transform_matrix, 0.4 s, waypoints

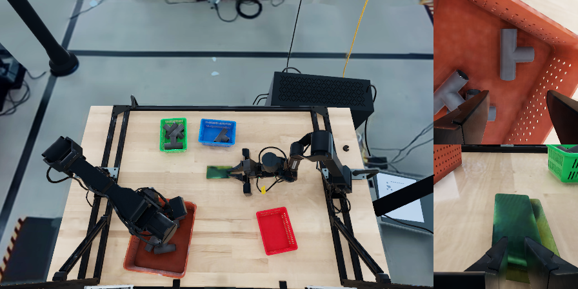R 52 -37 26, 1 96 -28, 100 -1 1, 13. L -145 187 136, 10 -18 -98, 32 -92 21, 45. Camera -297 13 1031, 43 0 -90, 1 -100 0
right matrix: -0.008 1.000 0.013 0.052 0.280 -0.010 0.960 -0.037 0.960 0.011 -0.279 0.026; gripper: 0.013
left matrix: 0.942 0.319 0.104 -0.145 0.333 -0.925 -0.183 0.187 0.038 0.207 -0.978 0.136; gripper: 0.045

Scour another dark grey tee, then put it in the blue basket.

right matrix: -0.001 1.000 0.016 0.052 0.316 -0.015 0.949 -0.039 0.949 0.006 -0.316 0.021; gripper: 0.012
left matrix: 0.952 0.304 0.026 -0.152 0.306 -0.946 -0.109 0.167 -0.008 0.112 -0.994 0.026; gripper: 0.046
